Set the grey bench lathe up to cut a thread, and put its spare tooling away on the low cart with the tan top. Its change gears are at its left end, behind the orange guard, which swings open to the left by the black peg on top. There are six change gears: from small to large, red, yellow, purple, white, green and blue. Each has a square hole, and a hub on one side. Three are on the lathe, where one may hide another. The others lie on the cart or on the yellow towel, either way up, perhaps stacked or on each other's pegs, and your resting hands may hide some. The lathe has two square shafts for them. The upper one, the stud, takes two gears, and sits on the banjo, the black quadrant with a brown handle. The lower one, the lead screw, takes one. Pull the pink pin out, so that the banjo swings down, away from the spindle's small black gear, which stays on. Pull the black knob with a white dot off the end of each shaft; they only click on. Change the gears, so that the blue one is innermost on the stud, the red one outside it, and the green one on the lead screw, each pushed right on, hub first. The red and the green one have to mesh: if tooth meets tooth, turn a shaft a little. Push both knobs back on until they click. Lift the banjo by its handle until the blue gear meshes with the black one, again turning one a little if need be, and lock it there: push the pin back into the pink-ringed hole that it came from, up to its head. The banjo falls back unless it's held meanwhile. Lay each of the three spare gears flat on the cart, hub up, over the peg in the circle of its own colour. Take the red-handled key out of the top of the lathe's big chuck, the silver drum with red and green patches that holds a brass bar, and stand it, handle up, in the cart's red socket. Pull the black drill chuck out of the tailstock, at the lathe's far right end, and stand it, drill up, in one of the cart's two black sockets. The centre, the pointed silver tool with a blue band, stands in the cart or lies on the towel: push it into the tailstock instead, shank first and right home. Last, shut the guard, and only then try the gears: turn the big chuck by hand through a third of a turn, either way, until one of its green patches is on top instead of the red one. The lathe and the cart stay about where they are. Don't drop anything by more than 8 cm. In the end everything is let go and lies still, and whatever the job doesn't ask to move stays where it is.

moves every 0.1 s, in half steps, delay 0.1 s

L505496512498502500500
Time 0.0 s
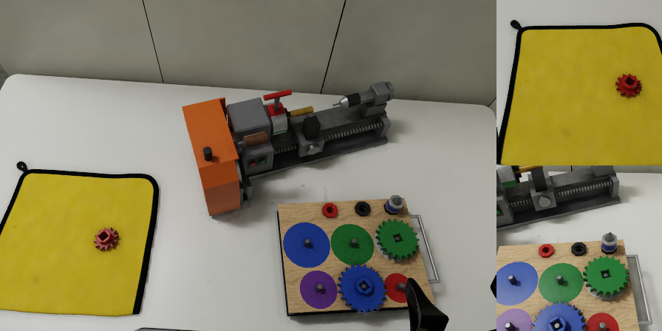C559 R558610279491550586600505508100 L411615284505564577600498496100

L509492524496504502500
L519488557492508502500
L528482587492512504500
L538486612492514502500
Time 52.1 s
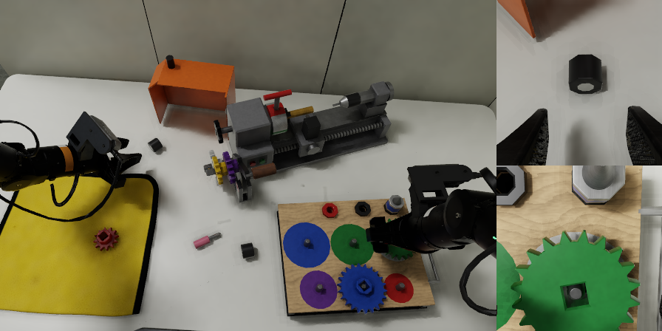C559 R566658310497597525600501508092 L441667360561558553567498426042

R498516500 L504492502
R498518502 L502492502
R498516500 L502490502
R498510500 L504492502
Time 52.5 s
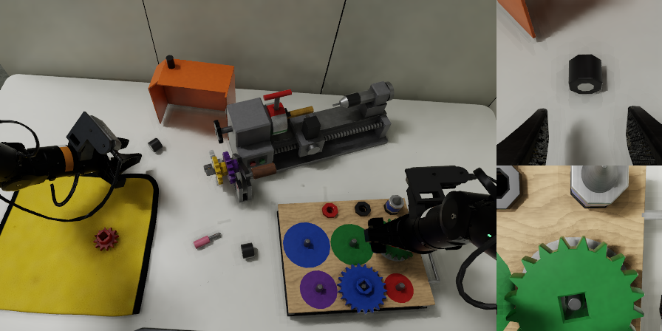C559 R566660310497597525600501509092 L441667360561558553567498426042

R498506498 L504492502
R498504496 L504492502
R498504496 L502490502
R498504496 L504492502
R498504496 L504492502
R498504496 L504490502
R498504496 L502492502
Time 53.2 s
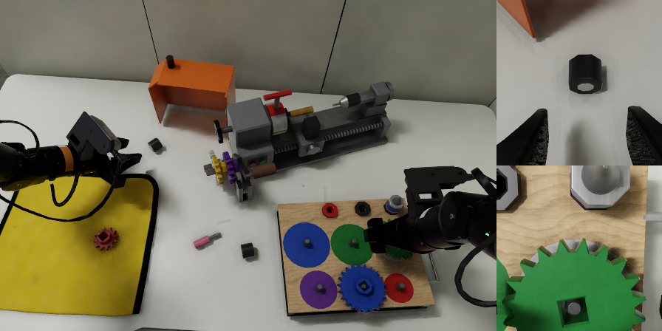C559 R566661310497597526600501509092 L441667360561558553567498426042

R498504498 L502492502
L504492502
L504492502
L504492502
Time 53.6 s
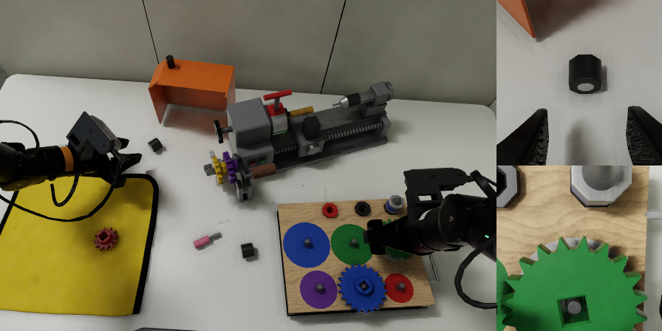C559 R566661310497597526600501509092 L441667360561558553567498426042

L504492502
L504492502
L502492502
L502492502
L502494502
L502494500
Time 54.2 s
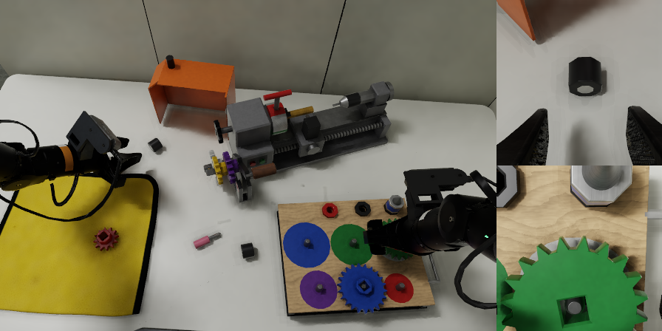C559 R566662310497597526600501509092 L441666360561558554567498426042

L502496500
L502496500
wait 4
R500500500500502500460
R500500500500502500460
R500500500500502500460
R502498500500500500460
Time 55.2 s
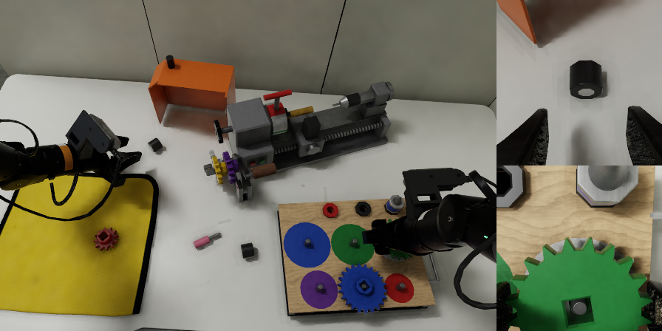C559 R565662310497597526600501509074 L441666360562557554567498426042

R502500500500500500460
R500500500500500498460
R502494500
R502490500
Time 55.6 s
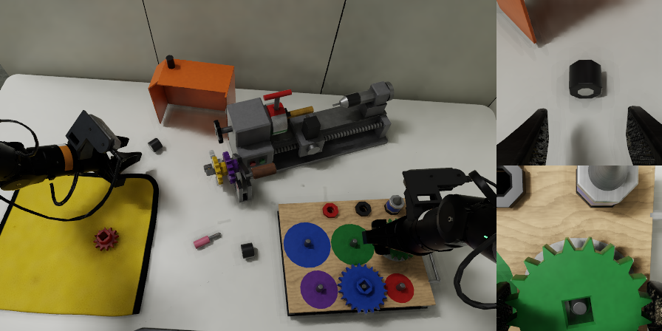C559 R565662310497597526600501509074 L441666360562557554567498426042

R502472500
R502454500
R532444502500518502490
R560446501500538502490
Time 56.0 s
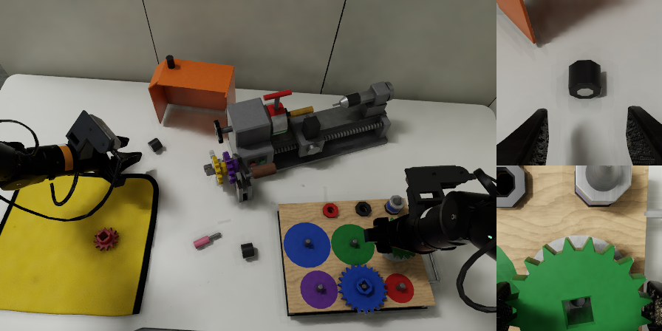C559 R565659310497597525600501508074 L441666360562557554567498426042

R594456495502560502490
R614462492502574500490
R618478498502572498490
R614492506502566498490
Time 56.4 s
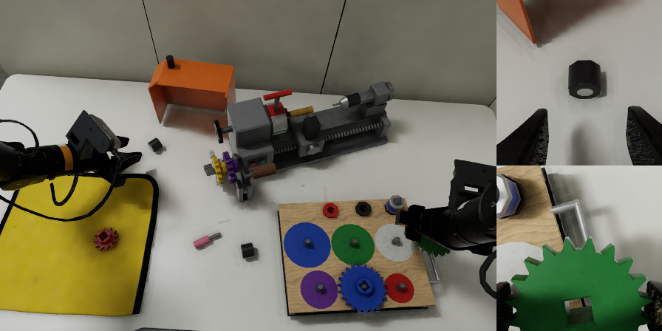C559 R580653309504597524597502476074 L441666360562557554567498426042

R601532527502550498490
R592562548502536498490
R573576553504522498490
R556576547504514498490
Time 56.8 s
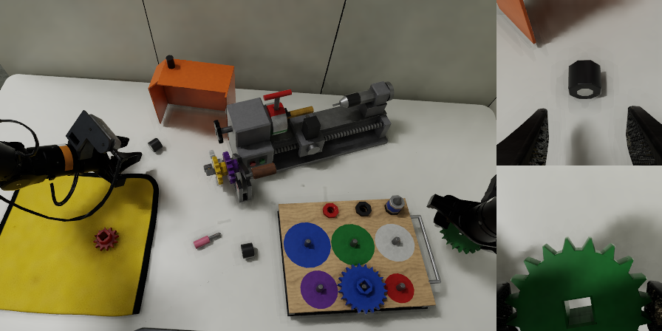C559 R595661312510597521587502450074 L441666360562557554567498426042

R536562532504508496490
R525550521504506496490
R517530513506504496490
R512518509
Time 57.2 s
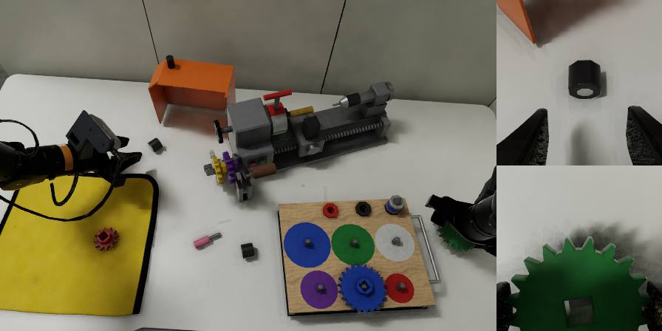C559 R599671316511597520585501447074 L441666360562557554567498426042

R508508504
R508502502
R508498500
R506498500
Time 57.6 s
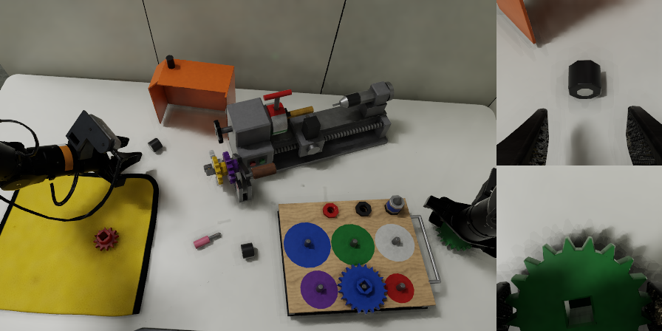C559 R600674317512597522584502446074 L441666360562557554567498426042

R506498500
R506498500
R506498500
R506496500
R506498500
R504498500
R504496500
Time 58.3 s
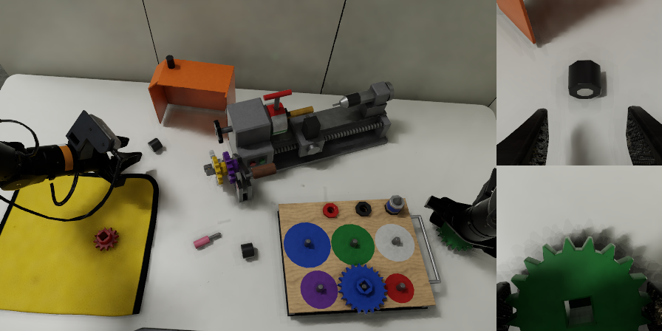C559 R601674317513597522584501446074 L441666360562557554567498426042

R504498500
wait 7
L514492497500506500500
R500500500 L528486495502510500500
R500500500500500500518 L549474488502518500500
R500500500500500500519 L563464483502524500500
